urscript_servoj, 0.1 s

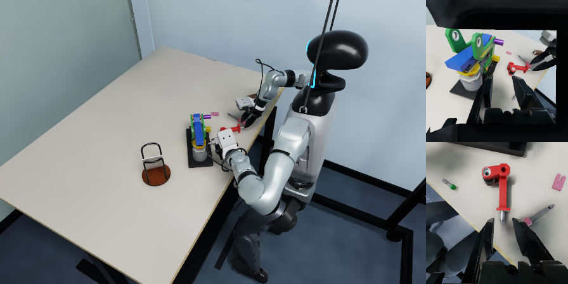R joints -36 -62 29 -32 81 74 -16, 239 -102 41, 34 36 -87, 75 -66 1, 32. L joints -4 78 -40 -39 -58 -6 10, 237 90 101, 72 -62 -33, -61 -78 14, 35. Camera -94 711 843, 35 -59 -73, -86 -52 1
servoj([-0.6244, -1.0795, 0.5059, -0.5539, 1.4079, 1.2982, -0.2851]) # right
rq_move(156) # right
servoj([-0.0749, 1.3563, -0.7027, -0.6775, -1.0187, -0.1102, 0.1800]) # left
rq_move(145) # left

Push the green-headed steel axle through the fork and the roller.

servoj([-0.5513, -1.2366, 0.4722, -0.7228, 1.3731, 1.1643, -0.1072]) # right
rq_move(159) # right
servoj([0.0679, 1.5279, -0.5976, -0.5722, -1.1008, -0.3901, -0.0110]) # left
rq_move(141) # left
